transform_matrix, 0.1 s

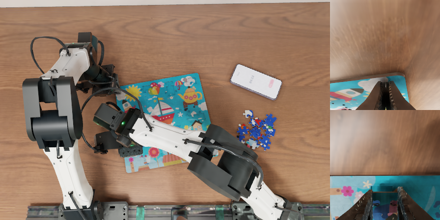R 210 164 31, 1 20 -98, 98 18 5, 26. L 401 208 20, -2 -36 -93, 100 -7 0, 0. Camera 27 30 890, 33 1 -95, 0 -100 -2
right matrix: -0.187 0.982 0.008 0.210 0.963 0.182 0.201 0.164 0.196 0.045 -0.980 0.031; gripper: 0.026
left matrix: 0.065 0.998 -0.025 0.401 0.929 -0.069 -0.363 0.208 -0.364 0.001 -0.931 0.020; gripper: 0.000

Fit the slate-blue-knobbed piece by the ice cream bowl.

right matrix: -0.186 0.982 0.010 0.210 0.964 0.181 0.196 0.163 0.191 0.046 -0.980 0.030; gripper: 0.022
left matrix: 0.062 0.996 -0.057 0.392 0.935 -0.078 -0.346 0.209 -0.350 -0.032 -0.936 0.009
